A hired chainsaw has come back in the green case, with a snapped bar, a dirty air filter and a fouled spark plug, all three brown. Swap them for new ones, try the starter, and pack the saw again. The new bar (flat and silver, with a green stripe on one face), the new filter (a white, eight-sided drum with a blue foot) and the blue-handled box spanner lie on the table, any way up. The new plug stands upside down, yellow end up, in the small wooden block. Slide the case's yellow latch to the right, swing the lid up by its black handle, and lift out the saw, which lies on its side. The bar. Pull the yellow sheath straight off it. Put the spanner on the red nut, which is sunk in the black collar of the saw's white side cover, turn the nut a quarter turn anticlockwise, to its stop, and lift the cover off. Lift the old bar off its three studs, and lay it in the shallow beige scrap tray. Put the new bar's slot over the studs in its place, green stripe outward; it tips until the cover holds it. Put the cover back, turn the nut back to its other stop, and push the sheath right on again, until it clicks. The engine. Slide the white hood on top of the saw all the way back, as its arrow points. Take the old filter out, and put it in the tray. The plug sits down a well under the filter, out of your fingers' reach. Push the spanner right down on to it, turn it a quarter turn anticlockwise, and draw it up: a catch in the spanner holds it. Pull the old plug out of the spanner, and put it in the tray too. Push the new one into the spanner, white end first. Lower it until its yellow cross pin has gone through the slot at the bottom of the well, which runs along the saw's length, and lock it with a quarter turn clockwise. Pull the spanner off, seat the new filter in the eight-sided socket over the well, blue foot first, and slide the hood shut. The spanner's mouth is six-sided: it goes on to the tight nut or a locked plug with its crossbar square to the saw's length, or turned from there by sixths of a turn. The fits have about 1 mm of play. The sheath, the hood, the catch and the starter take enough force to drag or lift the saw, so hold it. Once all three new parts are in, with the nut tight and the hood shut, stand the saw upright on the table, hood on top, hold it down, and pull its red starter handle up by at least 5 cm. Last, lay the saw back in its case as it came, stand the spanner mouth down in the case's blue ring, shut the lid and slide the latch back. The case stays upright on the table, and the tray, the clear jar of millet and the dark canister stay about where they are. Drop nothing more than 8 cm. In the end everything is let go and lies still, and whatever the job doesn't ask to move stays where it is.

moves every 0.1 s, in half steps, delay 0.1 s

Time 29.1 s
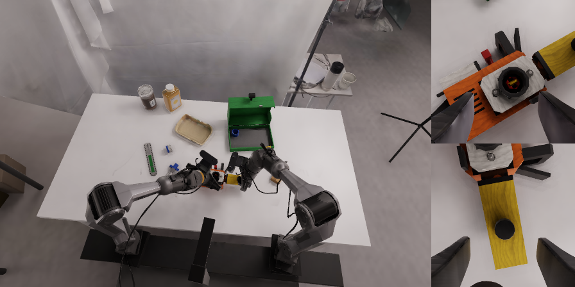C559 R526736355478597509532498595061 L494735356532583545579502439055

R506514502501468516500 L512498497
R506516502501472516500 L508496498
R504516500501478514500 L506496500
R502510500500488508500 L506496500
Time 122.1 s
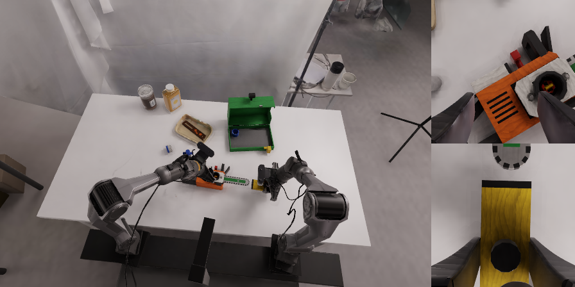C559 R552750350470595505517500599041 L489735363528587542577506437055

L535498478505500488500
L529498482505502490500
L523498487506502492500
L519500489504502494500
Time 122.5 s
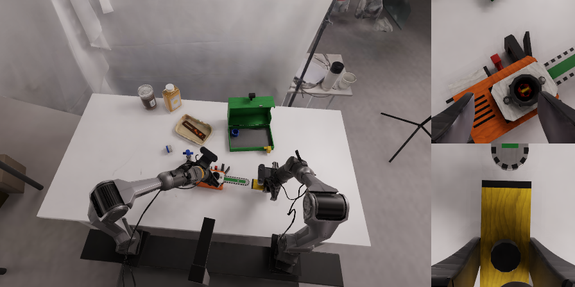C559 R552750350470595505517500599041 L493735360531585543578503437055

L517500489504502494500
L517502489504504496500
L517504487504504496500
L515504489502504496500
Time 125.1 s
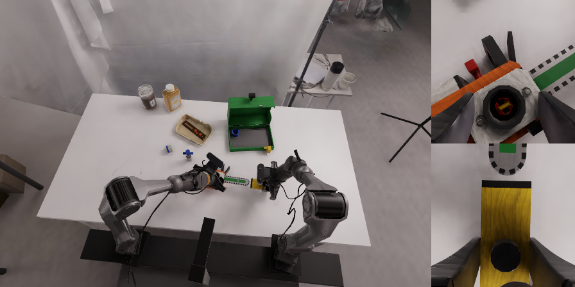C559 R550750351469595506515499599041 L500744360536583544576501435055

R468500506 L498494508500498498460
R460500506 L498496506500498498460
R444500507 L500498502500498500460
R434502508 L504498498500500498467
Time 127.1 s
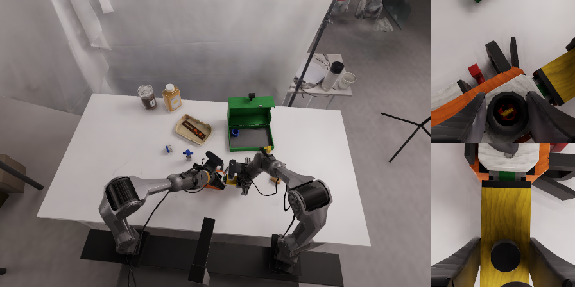C559 R523749355468595506516499599041 L499744361535582545577501437034

hold
hold
hold
hold
hold
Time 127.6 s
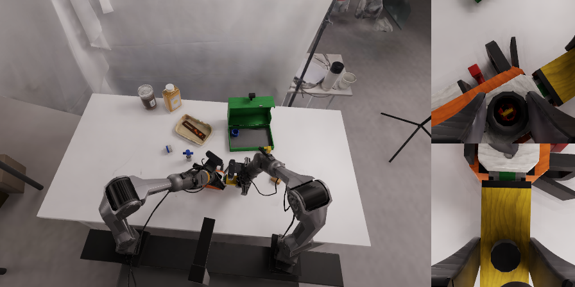C559 R523749355469595506515499599041 L499744361535582545577501437034

hold
hold
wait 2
R500502498500500502520 L500500500500500498530
R500502498500500502520 L500500500500500498530
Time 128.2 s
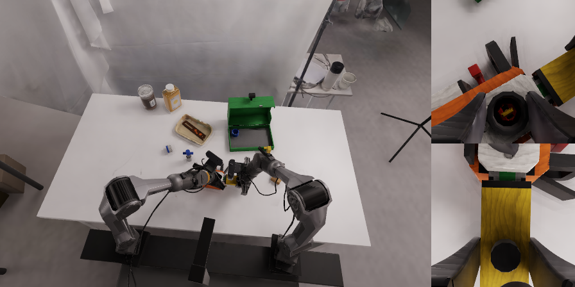C559 R522749355469595506515499599042 L499744361535582545577501437037

R500502498500500500517 L500500500500500500524
R504498498 L494504498500500502505
R504498500 L492504498
R504498500 L492504498
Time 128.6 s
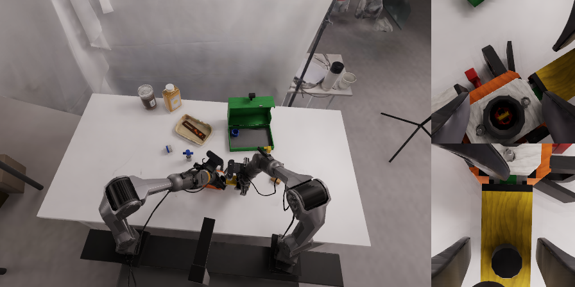C559 R522750355469595505515499599060 L500743361537582545577500436063

R504498500 L492506498
R504498498 L492506498
R504498498 L494506498
L494506498
L496504500
L496502500
hold
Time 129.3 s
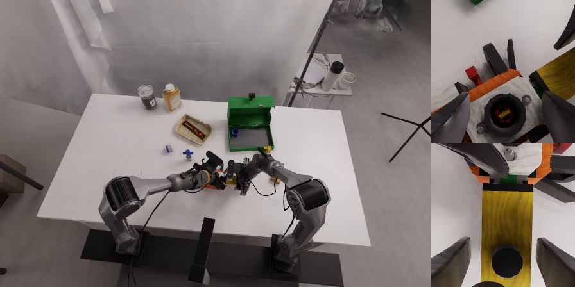C559 R522750355469595505515499599060 L500744361536582545577500436063

R514464499 L483472483
R526430497498504500500 L470444468500502504500
R514426503492516498500 L464446468501512514500
R495436514488528497500 L463466474499524522500
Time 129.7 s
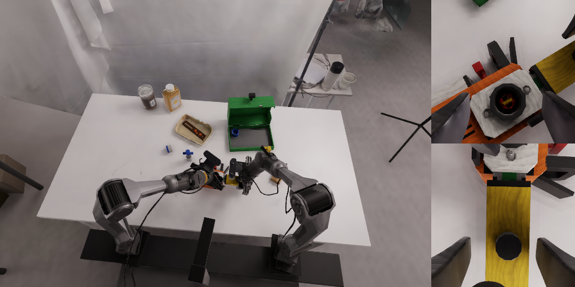C559 R524742354469595505517500599060 L496737358535582545576503435063

R481456523486538497500 L465484480498534528500
R477468523484544495500 L471488486497538526500
R475478523484546493472 L473486491497538522500
R475488521484548493472 L476484493495540520500
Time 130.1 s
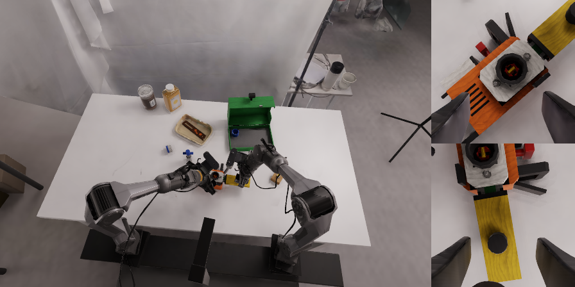C559 R522736358472596505537506593054 L490736354530588538562512422063

R477494523483548491485 L476484493493542516500
R477496523485548491500 L476484493491544515500
R479500523487548491500 L477482491490544509500
R479502523489548491500 L477482491490546505500
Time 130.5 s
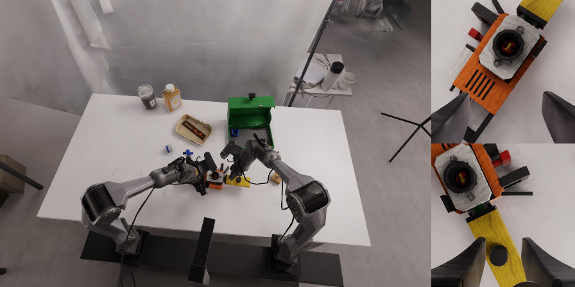C559 R519734361478597505561510579033 L485734352527593526540514409063

R479504525491548490500 L479482489488546501500
R477504525491550490500 L479482491488546497500
R477506525494550492500 L479482489487546491500
R477510525496550492500 L479480489489546487500
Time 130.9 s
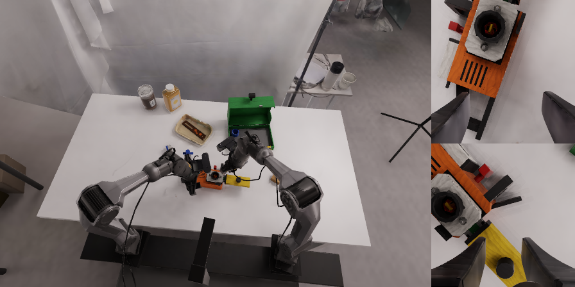C559 R515735365485599505583510555033 L479733350530595509512506401063

R477512525498550492500 L483480489491544480500
R477514525498550492500 L483482489491542478500
R477516525500550492500 L487486491493532480500
R477520525502548492500 L491492490495522482500
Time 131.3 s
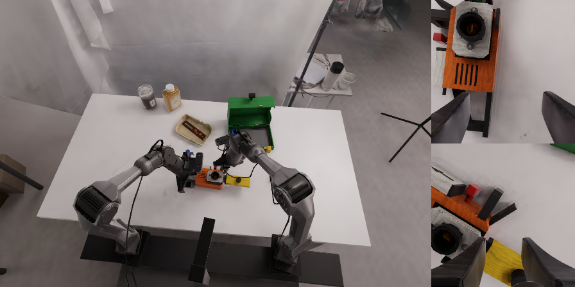C559 R512737369491599508595506530033 L475730349540591497488502401063

R475522525502550494500 L498496492495512488500
R475524525504548494500 L502496496498506492500
R481518519502534496500 L504496498
R485518515502526496500 L504496498
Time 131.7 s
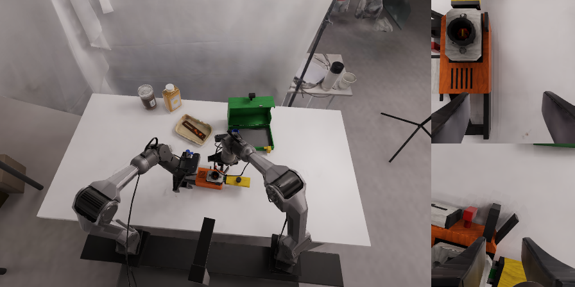C559 R510740372497599510600503506033 L475730348544590494483502401063

R487516513504522498500 L502498498
R485516513504520498500 L502498498
R485516513504520498500
R485514513504514500500
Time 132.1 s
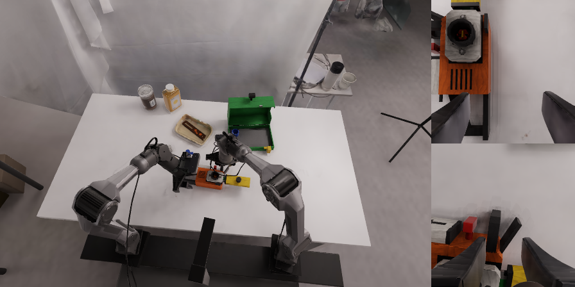C559 R508742373500599511600501492033 L475729348545589493483501401063

R485514513504514500500
R485514515504514500500
R485512515504512500500
R487508513504506500500
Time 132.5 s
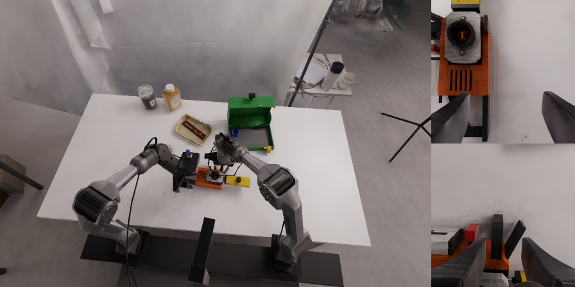C559 R507744374502599512599500485033 L475729348545589493484501401063

R491504511
R490502509
R490502509
R490502509
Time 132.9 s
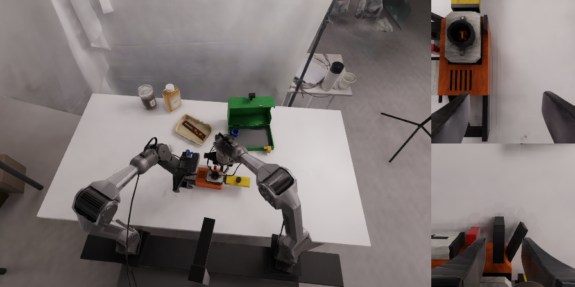C559 R507745374502599512599500483033 L475729348545589493484501401063

R492502506
R496502504
hold
hold
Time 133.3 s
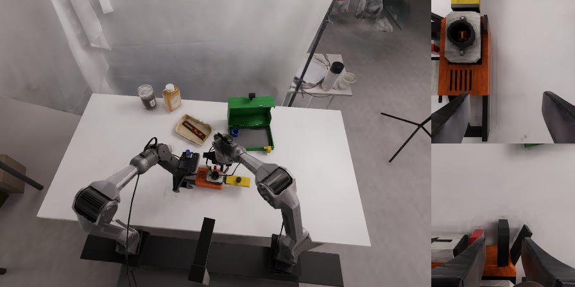C559 R506745375502599513599500483033 L475729348545589493484501401063

hold
R500522496
R498546494
R502560496
R508566498498502498500
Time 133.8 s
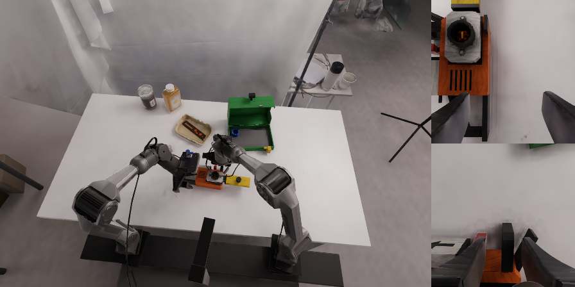C559 R505749376501599515599501483033 L475729348545589493484501401063

R510544497
R510524497
R508510496
R508508496
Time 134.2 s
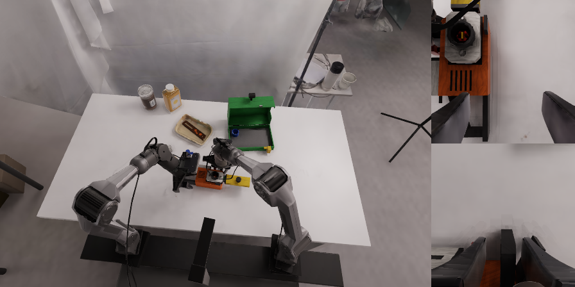C559 R505754376502599515599501483033 L475729348545589493484501401063

R508508494
R506508494
R506508494496500500495
R506508494496500500495
R506506494496500500495
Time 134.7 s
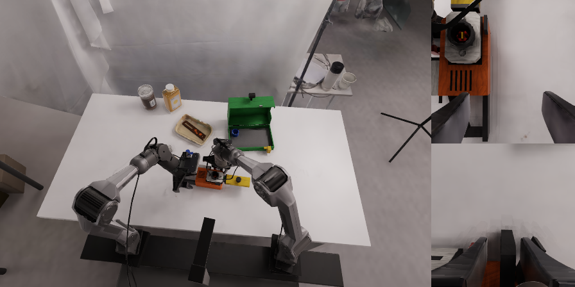C559 R505754376501599515599501483029 L475729348545589493484501401063

R504502496498502500495
R504502498498502498495
R502500500498500500495
R502498500500500500495
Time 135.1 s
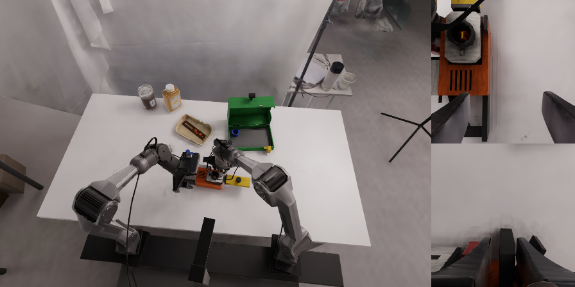C559 R506755375502599514599501483022 L475729348545589493484501401063

R500496502500500500495
R500496502500500500495
R500496502500500500495
R498496502502500500495
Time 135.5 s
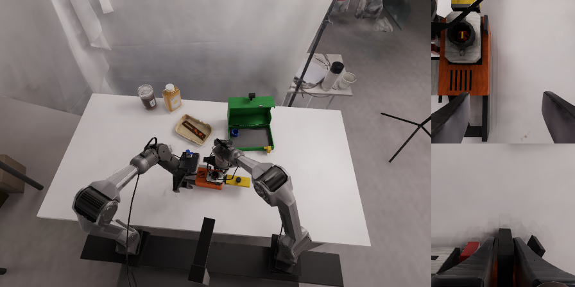C559 R506755375502599514598501483015 L475729348545589493484501401063

R498496502502500500495
R498498502502500500495
R496498502502500500495
R498498502500500500495
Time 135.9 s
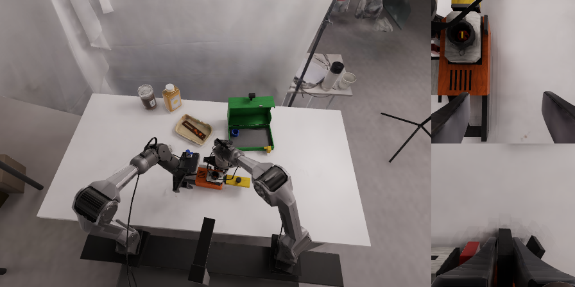C559 R506755375502599514598501483012 L475729348545589493484501401063

R495478490500498500508
R491458480
R492442466
R490428457
